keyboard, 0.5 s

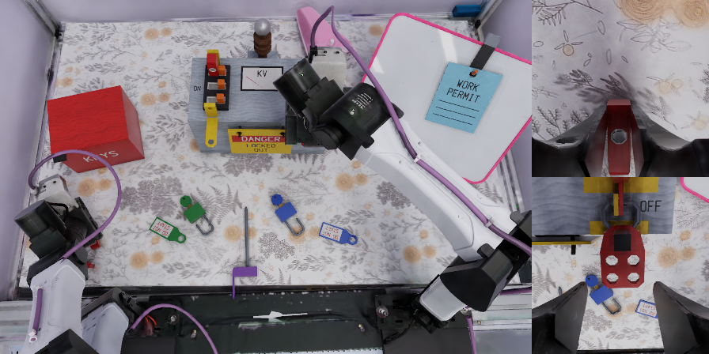R 91 674 311, 1 84 54, 100 0 0, 61. L -401 874 169, -27 77 57, 90 -1 44, 18. Camera 893, 0 95 31, 100 0 0

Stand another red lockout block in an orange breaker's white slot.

L> d1 r36 s1 k1 q6 l1 x13
